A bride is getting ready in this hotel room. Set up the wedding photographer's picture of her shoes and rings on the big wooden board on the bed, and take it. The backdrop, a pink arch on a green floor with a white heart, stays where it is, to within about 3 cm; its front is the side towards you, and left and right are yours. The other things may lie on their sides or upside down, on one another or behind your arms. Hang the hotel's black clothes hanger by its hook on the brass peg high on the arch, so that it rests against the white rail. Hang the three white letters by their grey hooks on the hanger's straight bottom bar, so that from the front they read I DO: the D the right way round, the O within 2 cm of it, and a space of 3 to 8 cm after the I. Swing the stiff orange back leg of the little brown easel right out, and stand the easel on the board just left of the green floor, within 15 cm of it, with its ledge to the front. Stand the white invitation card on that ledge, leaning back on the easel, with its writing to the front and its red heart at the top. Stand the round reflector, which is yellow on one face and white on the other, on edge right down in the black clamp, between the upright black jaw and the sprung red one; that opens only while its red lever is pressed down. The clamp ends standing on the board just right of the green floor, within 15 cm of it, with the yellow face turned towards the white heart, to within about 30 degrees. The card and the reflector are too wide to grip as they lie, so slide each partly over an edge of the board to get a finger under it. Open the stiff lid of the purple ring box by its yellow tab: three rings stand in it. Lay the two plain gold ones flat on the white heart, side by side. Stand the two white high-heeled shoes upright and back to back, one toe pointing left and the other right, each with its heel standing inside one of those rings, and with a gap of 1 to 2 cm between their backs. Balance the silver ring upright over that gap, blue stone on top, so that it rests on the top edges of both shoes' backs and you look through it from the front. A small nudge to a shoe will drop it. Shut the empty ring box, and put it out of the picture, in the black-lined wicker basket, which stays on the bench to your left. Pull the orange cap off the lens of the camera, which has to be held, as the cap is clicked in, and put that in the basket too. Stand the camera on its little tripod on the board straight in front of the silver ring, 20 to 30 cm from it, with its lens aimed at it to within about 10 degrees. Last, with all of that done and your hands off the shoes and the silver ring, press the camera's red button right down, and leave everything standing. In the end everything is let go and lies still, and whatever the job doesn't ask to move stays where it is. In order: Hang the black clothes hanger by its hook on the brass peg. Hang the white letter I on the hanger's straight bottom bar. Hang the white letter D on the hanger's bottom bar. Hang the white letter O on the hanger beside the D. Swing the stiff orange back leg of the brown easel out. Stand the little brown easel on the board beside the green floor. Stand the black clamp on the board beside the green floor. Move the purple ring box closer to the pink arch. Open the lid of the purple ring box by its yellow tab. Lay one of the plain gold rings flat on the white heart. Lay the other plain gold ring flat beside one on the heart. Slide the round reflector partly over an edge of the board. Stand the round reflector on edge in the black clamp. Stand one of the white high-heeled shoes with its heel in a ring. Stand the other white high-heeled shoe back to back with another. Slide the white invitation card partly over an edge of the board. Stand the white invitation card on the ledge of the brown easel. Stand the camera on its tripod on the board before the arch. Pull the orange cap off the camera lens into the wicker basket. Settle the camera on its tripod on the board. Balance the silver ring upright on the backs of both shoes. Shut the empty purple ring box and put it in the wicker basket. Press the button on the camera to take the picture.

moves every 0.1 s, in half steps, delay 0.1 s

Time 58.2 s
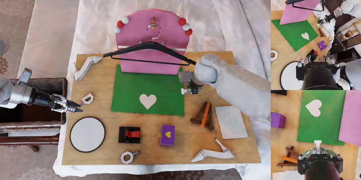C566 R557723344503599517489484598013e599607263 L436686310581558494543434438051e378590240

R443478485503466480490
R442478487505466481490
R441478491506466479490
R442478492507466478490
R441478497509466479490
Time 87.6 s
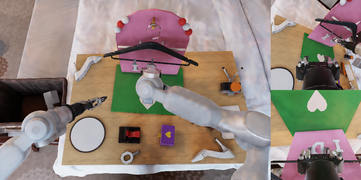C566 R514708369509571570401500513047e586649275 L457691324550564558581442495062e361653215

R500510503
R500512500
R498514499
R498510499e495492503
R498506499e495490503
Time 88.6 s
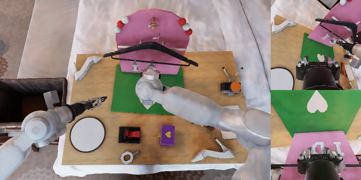C566 R514711369509571570401500513048e586646275 L457691324550564558581442495062e361653215

R500500500500500500506
hold
hold
hold
R500490490
R498478480
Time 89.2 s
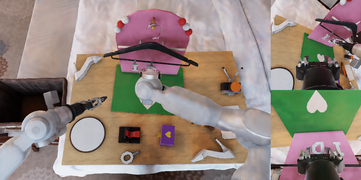C566 R514711369510571570401500513056e586645275 L457691324550564558581442495062e361653215

R495458465
R492444455
R489444456e511444499
R490448458e507436501
R498464480
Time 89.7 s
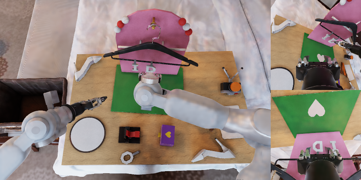C566 R512702359509572569401500514056e588640275 L457691324550564558581442495062e361653215

R501486496
hold
hold
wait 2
R498502486492504504500
R494502472485510509500
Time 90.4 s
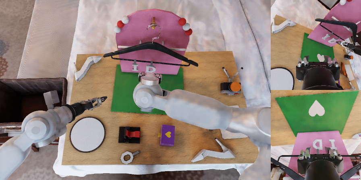C566 R512699356509572569401500514056e589635275 L457691324550564558581442495062e361653215

R489500463482514516500e497470500
R483504451477514520500e500462500
R488500447476516517522
R489506443475518519522
R484512439474518520515e511486493
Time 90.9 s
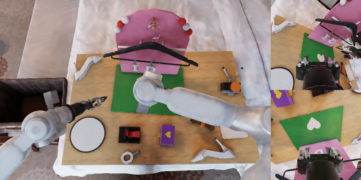C566 R509701343506586551404490528068e589631274 L457691324550564558581442495062e361653215

R485518435473518522500e515480491
R493506467488510511500
R495510465487510510500
R486520443478512515500e515488491
R490516458484510513500e512472492
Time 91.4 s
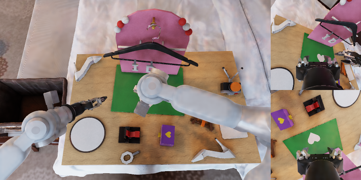C566 R505705328497595532411483543077e592630273 L457691324550564558581442495062e361653215

R496514463487510510500
R489520446479514517500
R491518457483510512500
R490522454483510512500e515492491
R483526441479514517500e520494488
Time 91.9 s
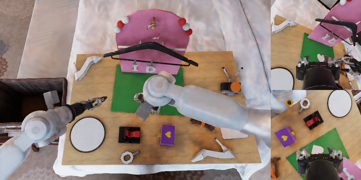C566 R502710316488598517418481555077e596630271 L457691324550564558581442495062e361653215

R497520459486512512500
R492524455483510512500
R486530440478514515500
R489526453482512513500e521518486
R489526453483510515500e522518485
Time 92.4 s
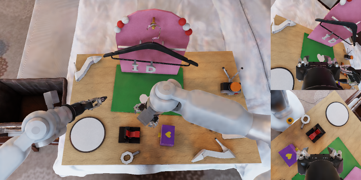C566 R499716303477597502428482567077e601633267 L457691324550564558581442495062e361653215

R489532446480512515500
R493530451483510512500
R489530453482512513500
R484532446478516518500
R492530455482512513500
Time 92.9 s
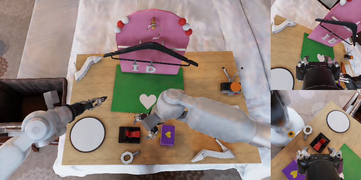C566 R496722290464593490438485577077e606641263 L457691324550564558581442495062e361653215

R492530455482510513500
R487532452479512517500
R492532458482512513500
R492526465484510510500
R491522470486508512500
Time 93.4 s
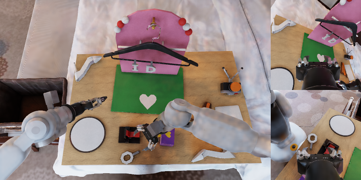C566 R494730279452585479448492585077e612651256 L457691324550564558581442495062e361653215

R492522471487508510500
R496518479489508507500
R497510488493504505500e505524484
R496508492495504506500e504522485
R495510491495504506500
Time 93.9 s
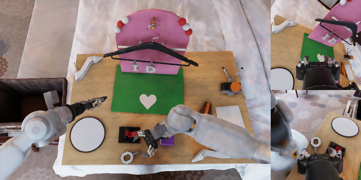C566 R492734273445579474453496588077e614657252 L457691324550564558581442495062e361653215

R497512490495504503500
R497510490495504503500
R497510490493504505500
R497510490493504505500
R498508496
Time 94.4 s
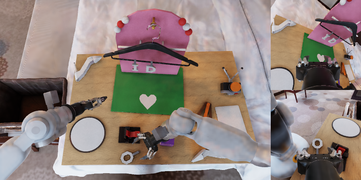C566 R491736271441576472456499590077e615660250 L457691324550564558581442495062e361653215

hold
hold
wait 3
R487518494
R470534489
R477526487
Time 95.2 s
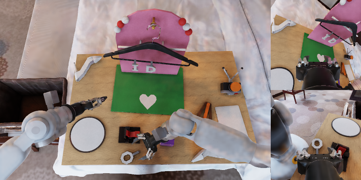C566 R490738270440575472457499590077e614662249 L457691324550564558581442495062e361653215

R480524487
R479526491
R477528484
R482522491
R487518494
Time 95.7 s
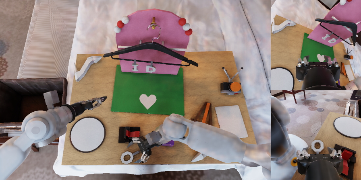C566 R484745267440575472457499590077e610666251 L457691324550564558581442495062e361653215

R489514494
R489512494
R489512494
R491512495
R491514495
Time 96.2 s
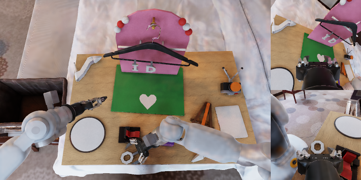C566 R482748266440575472457499590077e608668252 L457691324550564558581442495062e361653215

R494510495
R495506496501500498465
R498502499501500498465
R498500496500500500474
R498500496500500500489
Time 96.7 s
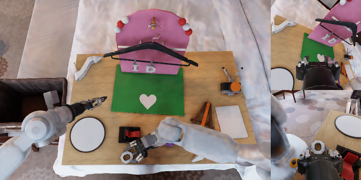C566 R481749266440575473457499590053e607669253 L457691324550564558581442495062e361653215

R500500497500500500489
R500500500500500500489
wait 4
R500486500
R502470501503498500490
R506454515508496496490
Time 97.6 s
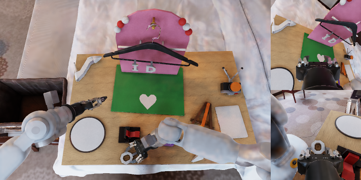C566 R481748265440575472457499590053e608668253 L457691324550564558581442495062e361653215

R511448524511494493490
R517446539519490489490
R523450551524486486490
R524448560526484483490
R527450565528482481490
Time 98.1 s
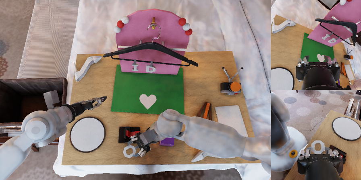C566 R486737274450584479449492586053e608658258 L457691324550564558581442495062e361653215

R527456565529482482490
R527460562526484483490e487452523
R519472543517490488490e492470514
R517470546517490491490
R526470554521488486490
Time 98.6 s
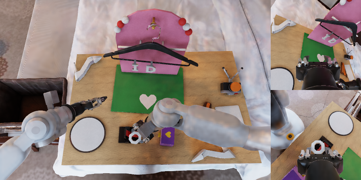C566 R493729287465593492437483576053e605646264 L457691324550564558581442495062e361653215

R521472550518490487490
R521472547517488488490
R528472555521486486490
R523474551518490487490
R523476549518490487490
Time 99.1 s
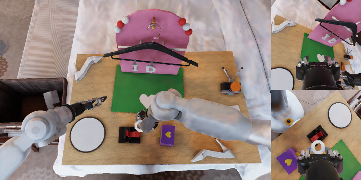C566 R499722301477597505427479565053e602636266 L457691324550564558581442495062e361653215

R528474558521488486490
R524476550517490488490
R524476550517490488490
R529476556520488485490
R525478548518490487490
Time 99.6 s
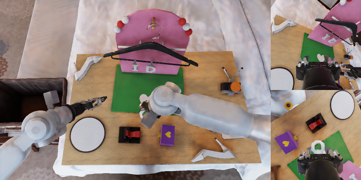C566 R506717314487597520418478553053e600629268 L457691324550564558581442495062e361653215

R523480549518490487490e490460503
R526478557520486485490e489458501
R524478550517488488490
R524482550520490488490
R528482558522488485490
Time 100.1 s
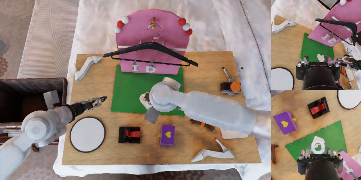C566 R513712327495593535411480541053e599621268 L457691324550564558581442495062e361653215

R519486541516490487490
R521486545517490488490
R528484558522486485490
R522488540516490490490
R520490539517490488490
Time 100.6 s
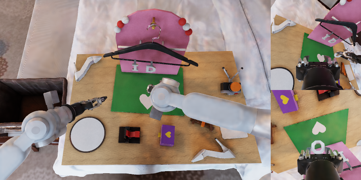C566 R520709340502586551405485528053e598617268 L457691324550564558581442495062e361653215

R524490547520488485490
R519494533514490488490
R515494530513492490490
R515494530513492490490
R511498524512492492490
